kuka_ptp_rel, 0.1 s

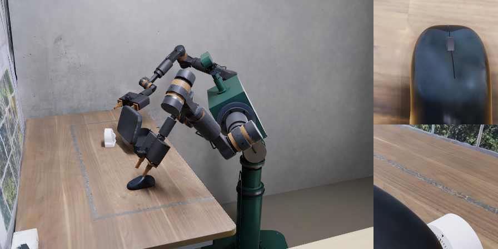R joints 40 52 138 89 -111 -28 24, 673 -152 179, 50 85 -17, 86 -50 5, 72. L joints -84 63 46 -145 -79 67 -136, 508 352 81, 52 26 -81, 46 -89 1, 71. Base. Camera 285 1796 807, 2 -94 -34, -100 -2 0

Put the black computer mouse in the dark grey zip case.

R: PTP_REL {A1 0.00, A2 0.00, A3 0.00, A4 -0.05, A5 -0.05, A6 -0.02, A7 0.07}
R: GRIP(71.6)
L: PTP_REL {A1 0.09, A2 0.00, A3 0.00, A4 0.00, A5 0.09, A6 0.00, A7 -0.12}
L: GRIP(72.0)
